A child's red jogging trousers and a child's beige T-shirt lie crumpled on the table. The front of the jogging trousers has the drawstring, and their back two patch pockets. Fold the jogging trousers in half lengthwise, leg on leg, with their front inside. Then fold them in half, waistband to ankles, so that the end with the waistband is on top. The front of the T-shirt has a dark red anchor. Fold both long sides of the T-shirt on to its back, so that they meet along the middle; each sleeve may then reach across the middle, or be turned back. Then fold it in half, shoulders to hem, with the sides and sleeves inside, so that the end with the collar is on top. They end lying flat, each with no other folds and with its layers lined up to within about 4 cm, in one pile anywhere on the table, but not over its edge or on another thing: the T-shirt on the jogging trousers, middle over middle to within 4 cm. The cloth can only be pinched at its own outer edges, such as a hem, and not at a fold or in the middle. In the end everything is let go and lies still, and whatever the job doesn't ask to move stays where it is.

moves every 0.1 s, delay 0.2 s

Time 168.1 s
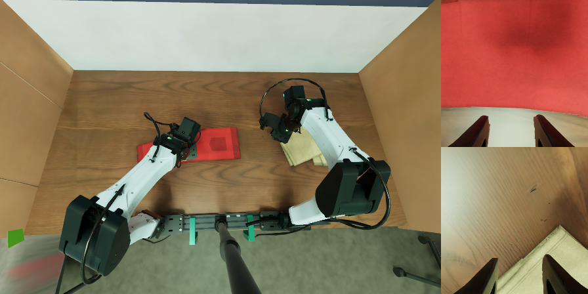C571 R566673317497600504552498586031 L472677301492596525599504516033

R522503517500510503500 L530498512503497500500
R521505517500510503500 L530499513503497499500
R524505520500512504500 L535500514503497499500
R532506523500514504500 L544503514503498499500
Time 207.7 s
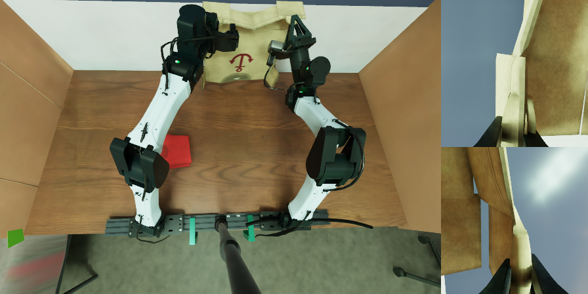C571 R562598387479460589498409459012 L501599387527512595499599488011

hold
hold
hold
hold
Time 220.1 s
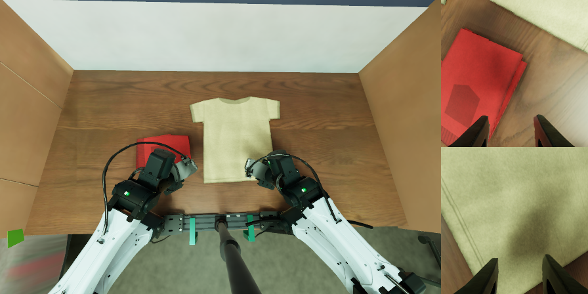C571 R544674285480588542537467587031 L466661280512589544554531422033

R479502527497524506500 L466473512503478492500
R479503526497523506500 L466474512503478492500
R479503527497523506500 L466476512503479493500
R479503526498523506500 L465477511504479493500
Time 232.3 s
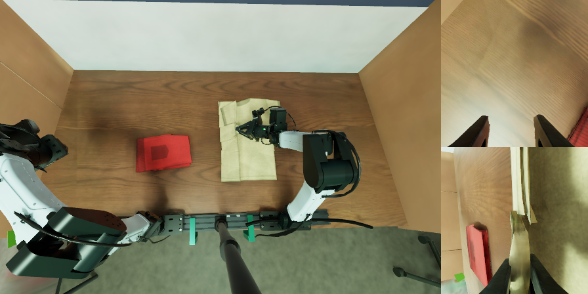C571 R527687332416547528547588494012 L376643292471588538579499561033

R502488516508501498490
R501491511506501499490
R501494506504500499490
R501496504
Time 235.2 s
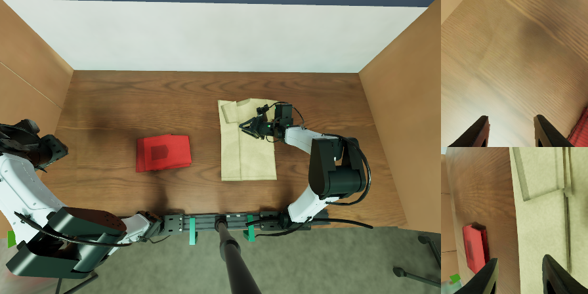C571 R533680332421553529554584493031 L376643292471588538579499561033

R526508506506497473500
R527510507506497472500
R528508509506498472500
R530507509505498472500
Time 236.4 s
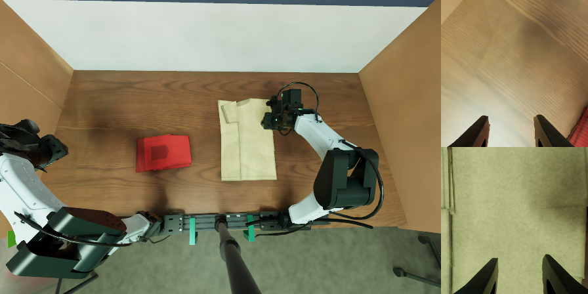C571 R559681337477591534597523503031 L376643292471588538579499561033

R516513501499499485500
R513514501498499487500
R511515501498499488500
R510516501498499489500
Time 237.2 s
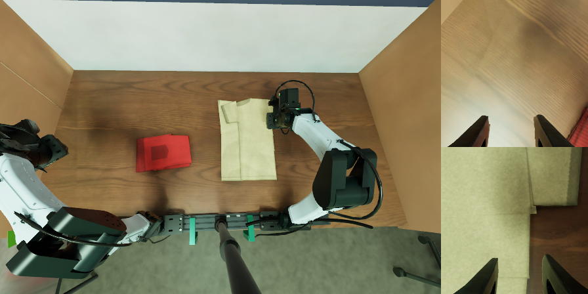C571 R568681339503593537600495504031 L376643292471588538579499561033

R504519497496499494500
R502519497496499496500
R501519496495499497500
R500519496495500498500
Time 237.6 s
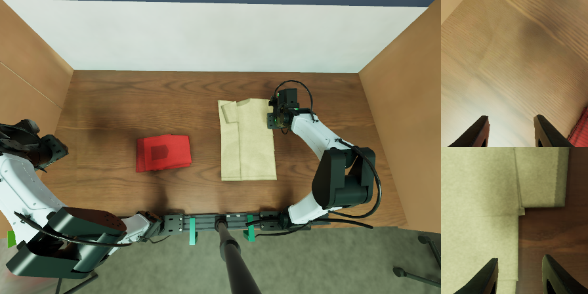C571 R570681339508592538599489504031 L376643292471588538579499561033

R500519496495500498500
R500515496496500499500
R500508498
R500504499
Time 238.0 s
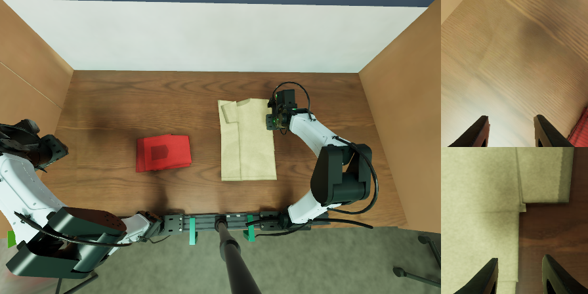C571 R570685339510593535599488505031 L376643292471588538579499561033

R500503498
R500502498
R500502498
R500502498
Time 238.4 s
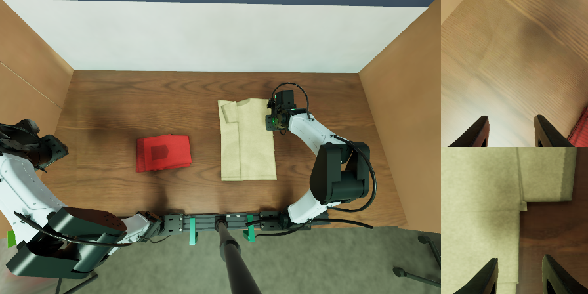C571 R570686339510594534599488505031 L376643292471588538579499561033

R500502499
R500502498
R500502498
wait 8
R500508501
R500515502
R501521500
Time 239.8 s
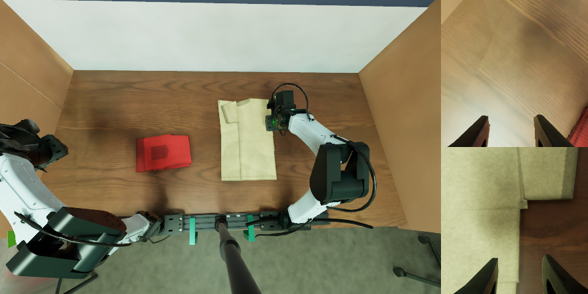C571 R570686338510593534599488505031 L376643292471588538579499561033

R501516498
R501512498
R501509501
R501510501
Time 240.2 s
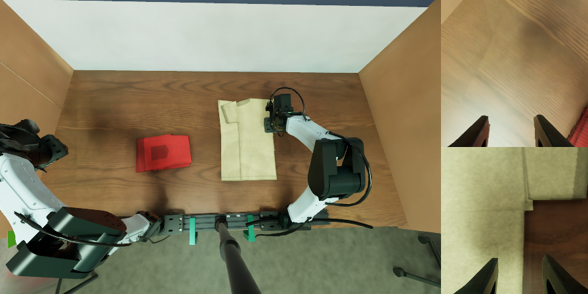C571 R570692339510594534599488505031 L376643292471588538579499561033

R502511499
R502510499
R502510500
R502509500
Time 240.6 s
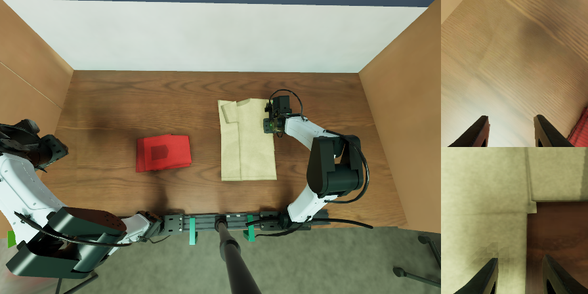C571 R570695339510593534599488505031 L376643292471588538579499561033

R502507499
R502504499
R502502499
R502502499
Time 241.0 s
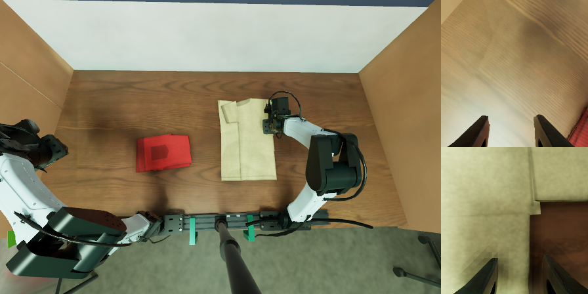C571 R570697339510593534599488505031 L376643292471588538579499561033

R502502499
R501502499
hold
R500502499
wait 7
R500501499500500500468
R500501499500500500468
R500501499500500500488
R500500500500500500489
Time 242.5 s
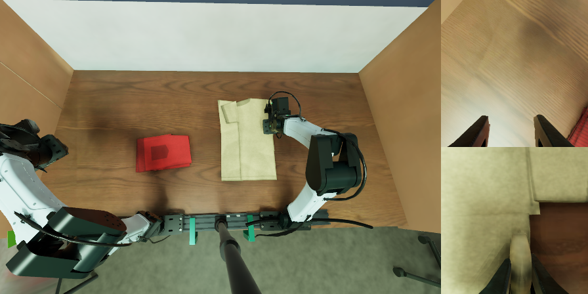C571 R571697339511593534599487505012 L376643292471588538579499561033

R500500500500500500489
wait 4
R497488500500500493490
R494476500501500485490
R492465502502500479490
R491456506505501476490
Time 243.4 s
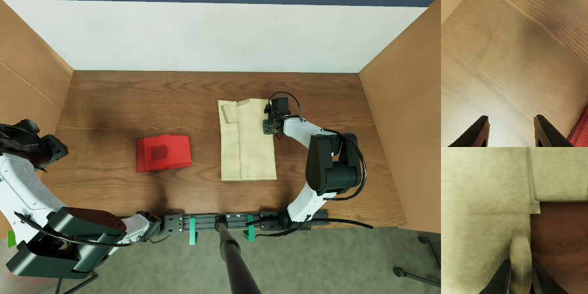C571 R570697339513593533599485506012 L376643292471588538579499561033

R492449512509502474490
R492443518512503474490
R490443520513503474490
R489446519513503474490
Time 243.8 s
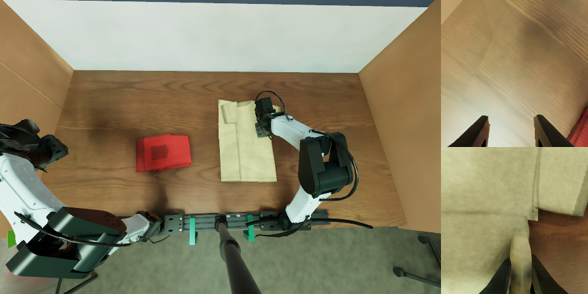C571 R566693334533590527592463512012 L376643292471588538579499561033

R487452517513503473490
R485455515513503473490
R481457514514503473490
R477457515515503474490
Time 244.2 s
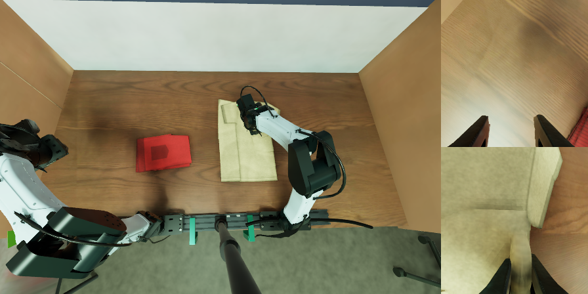C571 R560683335555578530578440514012 L376643292471588538579499561033

R470461515516502477490
R464464516517502480490
R460476515518501487490
R458487516519501494490
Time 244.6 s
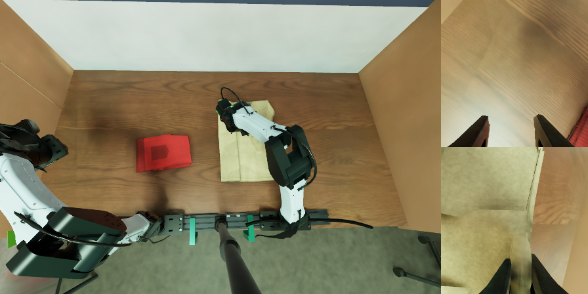C571 R552677335574560530558420517012 L376643292471588538579499561033

R461492513517501498490
R472490512515501500490
R479494511514501501490
R485496511513500501490
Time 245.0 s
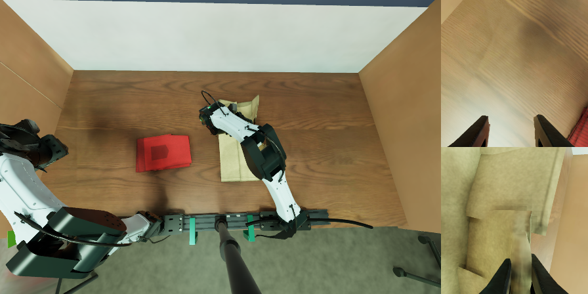C571 R541679335580550532548414514012 L376643292471588538579499561033

R486499510511500500490
R487498509510499500490
R487495510509499500490
R489492510509499500490
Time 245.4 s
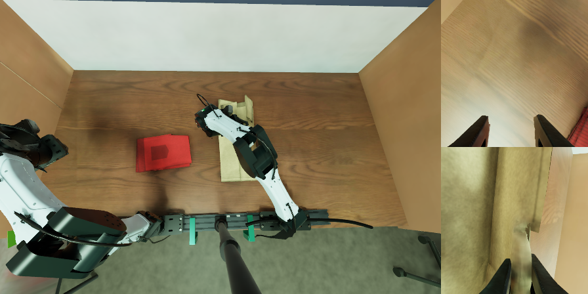C571 R537683336581548533548413510012 L376643292471588538579499561033

R489491510509499501490
R490492509508498500490
R489492509508498500490
R490492509508498500490
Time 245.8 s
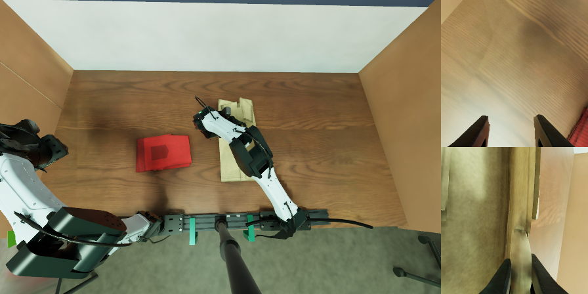C571 R536686336582548533548412509012 L376643292471588538579499561033

R491489509508498500490
R492486510508498500490
R493484510508498501490
R493484510508498501490
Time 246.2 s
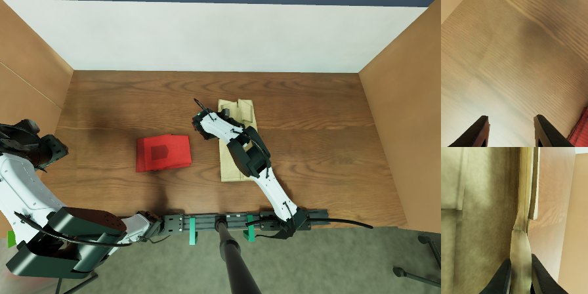C571 R535689336582547533547412509012 L376643292472588538579499561033

R493484510507498500490
R493484510507498500490
R494486508506498500490
R497491505504499500490
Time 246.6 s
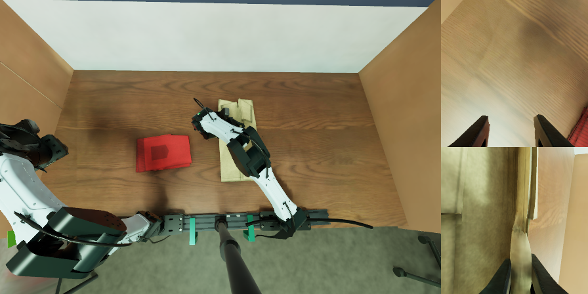C571 R534687337582547534547412507012 L376643292472588538579499561033

R498494503
R499495502
R500498501
hold
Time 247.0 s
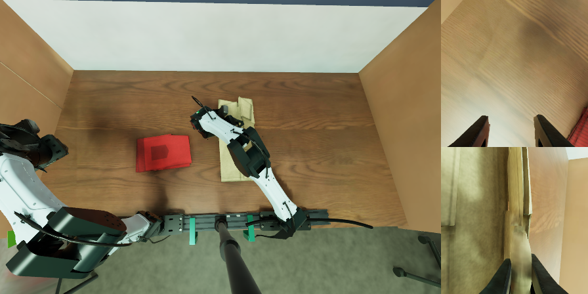C571 R533685338581545537547412504012 L376643292472588538579499561033

hold
hold
hold
hold
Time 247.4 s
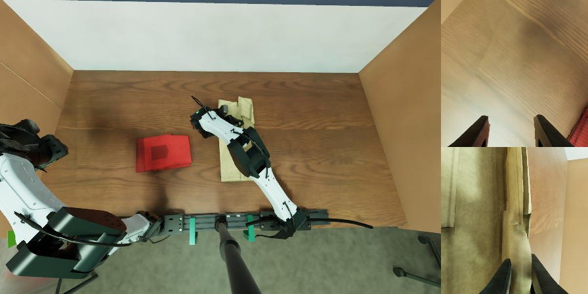C571 R533685338581545537547412504012 L376643292472588538579499561033

hold
R500499500500500500521
R500499500500500500521
R500499500500500500516
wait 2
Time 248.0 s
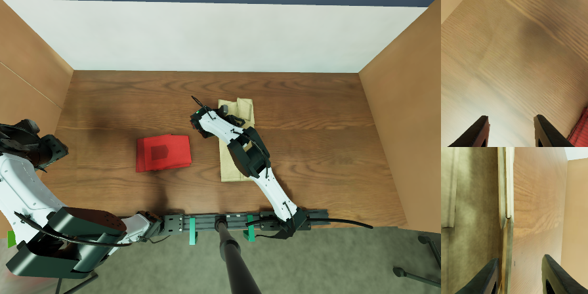C571 R533685338581545537547412504031 L376643292472588538579499561033

hold
hold
hold
hold
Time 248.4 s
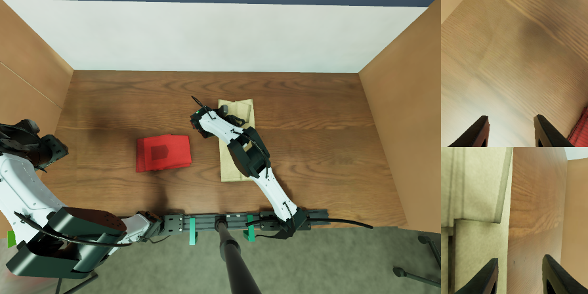C571 R533685338581545537547412504031 L376643292472588538579499561033

hold
hold
R485487491496494503500
R470475482492489506500
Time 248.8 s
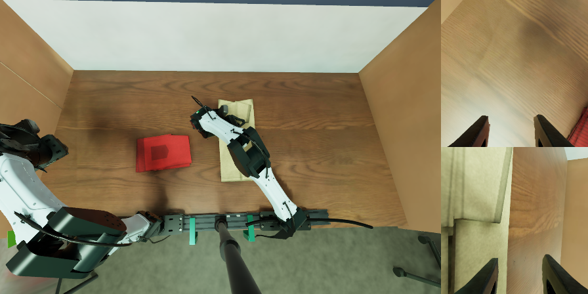C571 R533685338581545537547412504031 L376643292472588538579499561033

R472475475488484509500
R482480472486482511500
R499490470482481509500
R508499468478480506500
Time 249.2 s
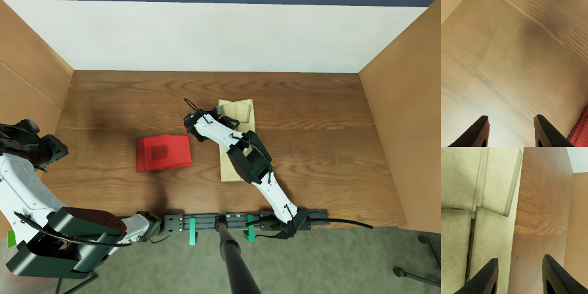C571 R524680334573552545553416512031 L376643292472588538579499561033

R509504466477479505500
R508505465477478505500
R507505465478478506500
R505506465479477507500
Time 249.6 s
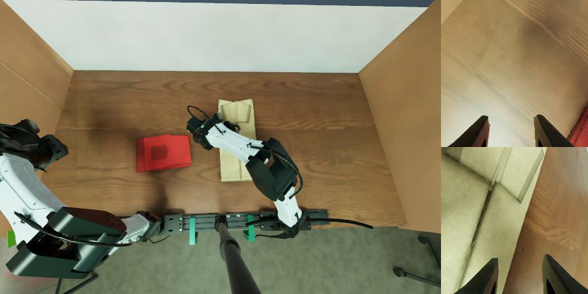C571 R525678326558565549557425533031 L376643292472588538579499561033

R504507465479477508500
R503508465479477508500
R503510465480477508500
R502511464480477509500
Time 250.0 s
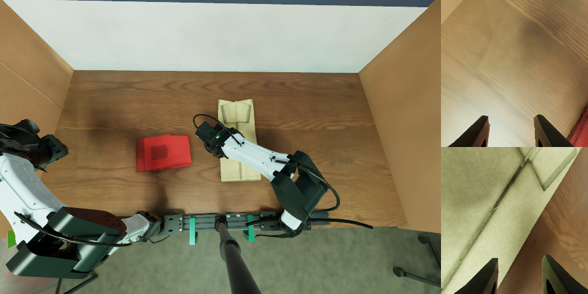C571 R527678316542577548554437555031 L376643292472588538579499561033

R503512464480477510500
R503511464481477511500
R502512463481477511500
R501512462481476511500
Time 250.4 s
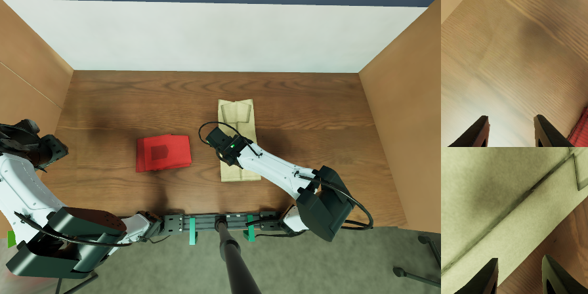C571 R528679307525588541546452575031 L376643292472588538579499561033

R500513462481476512500
R500513461482476513500
R499513461482476513496
R499513460482476513500
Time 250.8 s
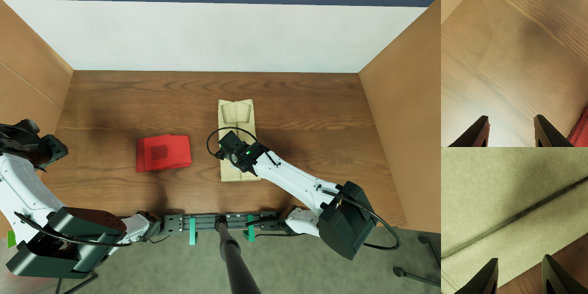C571 R530680297509595530533469589031 L376643292472588538579499561033

R498513462482477513500
R498512463484479512500
R498510467486482511500
R498508474489486509500
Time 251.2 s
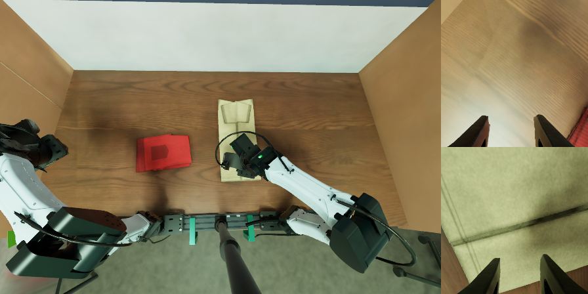C571 R531682288495598517518484597028 L376643292472588538579499561033

R498507477490488508500
R499507478491490507500
R500507478491490507500
R500506478491491507500
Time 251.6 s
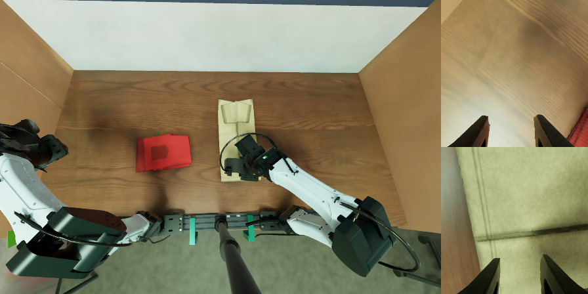C571 R531683283488599508507493600028 L376643292472588538579499561033

R500506479492491507500
R500506479492491507500
R500505481493493506500
R500505483494494505500
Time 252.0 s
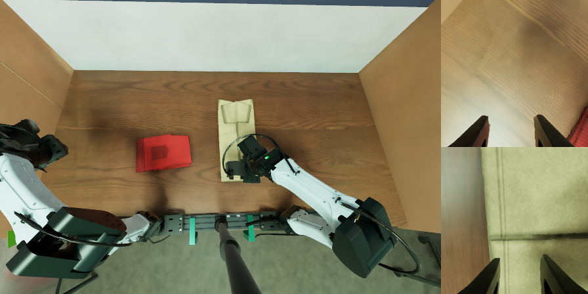C571 R531684280484599502500498600028 L376643292472588538579499561033

R499504486495496505500
R500504487495497504500
R500504488495498504500
R500504488495498504500
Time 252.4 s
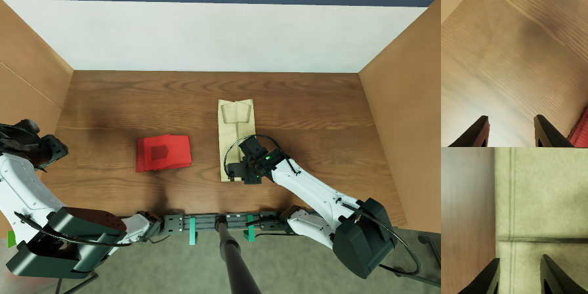C571 R531684279483598500497500600028 L376643292472588538579499561033

R500503491496498503500
R499501494498499502500
R499501497
hold
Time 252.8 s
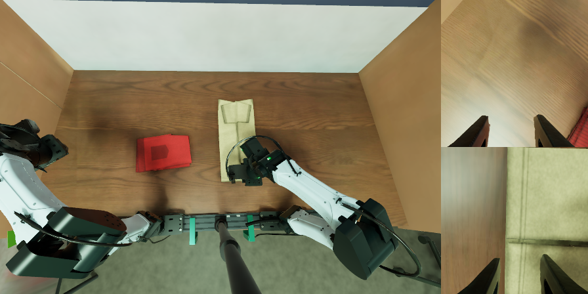C571 R531685276480598496495503600028 L376643292472588538579499561033

hold
hold
hold
R501510499
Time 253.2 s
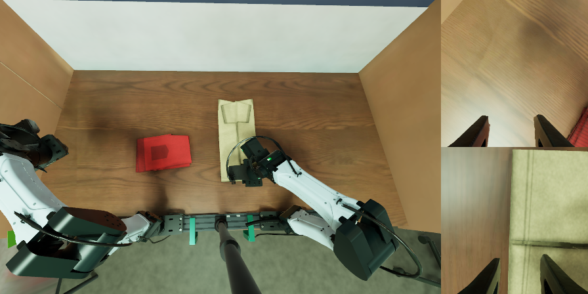C571 R531685276479598495495504600028 L376643292472588538579499561033

R501517498
R500520497
R500515498
R501515499
R500514499
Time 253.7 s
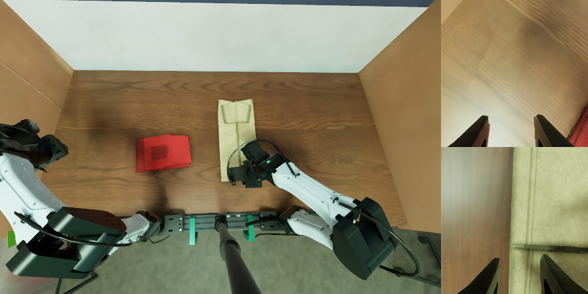C571 R532689275479598496495503600028 L376643292472588538579499561033

R500514499
R500514498
R500513499
R500513498
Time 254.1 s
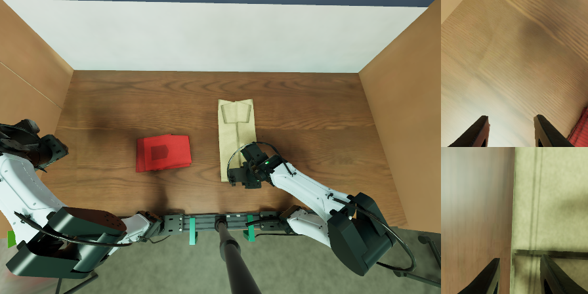C571 R532693275479598496495503600028 L376643292472588538579499561033

R500513498
R500510498
R500507498
R499505499
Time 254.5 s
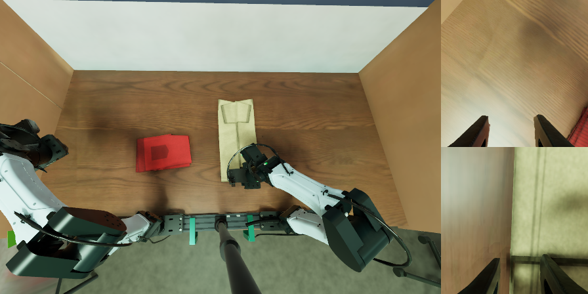C571 R532695275479598496495503600028 L376643292472588538579499561033

R499504499
R499504499
R500503499
R500502500
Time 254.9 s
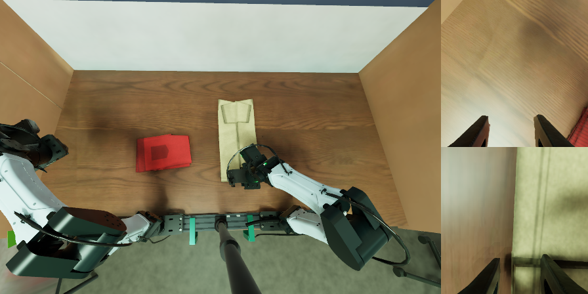C571 R532696274479598495495504600028 L376643292472588538579499561033

hold
hold
hold
hold
